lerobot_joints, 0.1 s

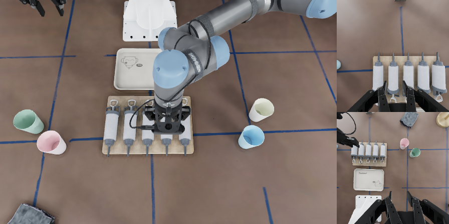R joints 41 -62 143 -134 117 59, 325 -274 351, 0 0 -100, -1 -100 0, 50. L joints -41 -149 -67 -92 -117 -57, 586 48 120, 0 0 -100, -6 -100 0, 52. Camera 861 11 809, -41 6 -91, 6 100 4
{"right_j1.pos": 41.4, "right_j2.pos": -62.3, "right_j3.pos": 142.9, "right_j4.pos": -134.2, "right_j5.pos": 116.5, "right_j6.pos": 58.6, "right_grip.pos": 57, "left_j1.pos": -41.0, "left_j2.pos": -148.9, "left_j3.pos": -67.3, "left_j4.pos": -92.5, "left_j5.pos": -117.0, "left_j6.pos": -56.6, "left_grip.pos": 59}

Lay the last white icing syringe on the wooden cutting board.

{"right_j1.pos": 41.4, "right_j2.pos": -62.3, "right_j3.pos": 142.9, "right_j4.pos": -134.2, "right_j5.pos": 116.5, "right_j6.pos": 58.6, "right_grip.pos": 56, "left_j1.pos": -41.9, "left_j2.pos": -147.3, "left_j3.pos": -79.9, "left_j4.pos": -81.1, "left_j5.pos": -117.4, "left_j6.pos": -56.0, "left_grip.pos": 58}
